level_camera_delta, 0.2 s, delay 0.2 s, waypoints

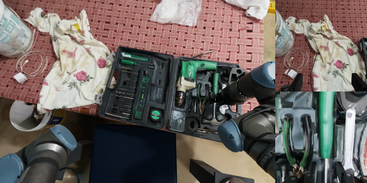R 323 681 113, -2 100 -6, 98 1 -19, 39. L -479 309 237, 6 89 46, 99 1 -15, 88. Camera 737, -6 97 24, 100 6 0

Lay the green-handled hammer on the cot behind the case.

R500500501501500500482
